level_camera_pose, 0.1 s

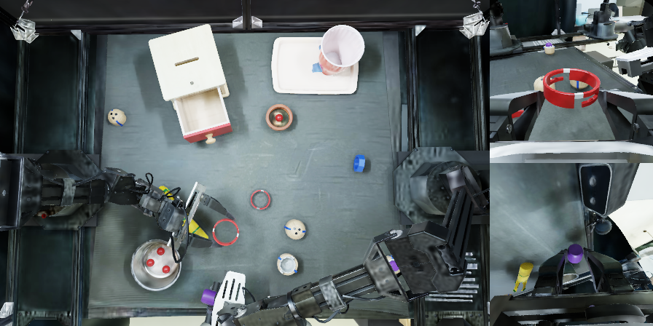R -90 809 -268, -36 93 -11, -23 -20 -95, 32. L -56 746 -97, 90 14 -42, -42 0 -91, 56. Camera 849, -1 100 8, 100 1 0
R478702183464593489477480405032 L486687226590514458458500409056

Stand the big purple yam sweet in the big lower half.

R480691183458589485467470411000 L486687226590514458458500409016
